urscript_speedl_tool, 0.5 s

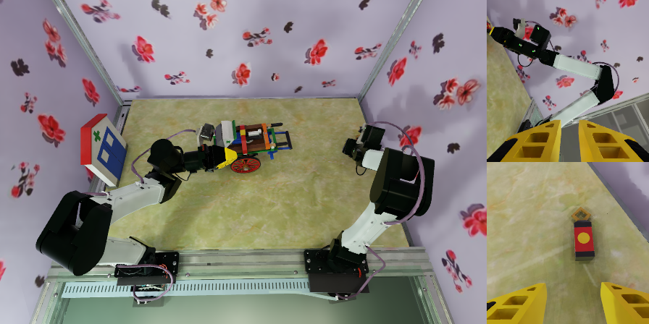R 451 801 532, 26 71 65, 92 2 -39, 43. L -31 572 355, 99 -9 10, -5 -94 -34, 14. Camera 847, 0 86 50, 100 0 0

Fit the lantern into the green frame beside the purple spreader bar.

speedl(in_tool([0.001, 0.002, 0.000, -0.01, 0.01, 0.00]), a=5) # right
rq_move(134) # right
speedl(in_tool([0.000, -0.001, 0.000, 0.00, -0.01, 0.00]), a=5) # left
rq_move(219) # left
